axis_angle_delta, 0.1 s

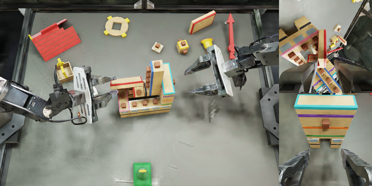R 71 -133 110, -11 77 -63, 99 15 1, 53. L 47 88 134, 56 -64 -54, 76 12 64, 29. Camera -267 12 839, 38 0 -92, 1 -100 0

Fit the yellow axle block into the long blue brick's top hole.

right position: 1.1 -0.8 -0.2; rotation: -0.24 -0.10 -0.97 4.4; gripper: 5.4
left position: -1.3 1.4 0.6; rotation: 0.74 -0.28 -0.61 1.2; gripper: 2.9
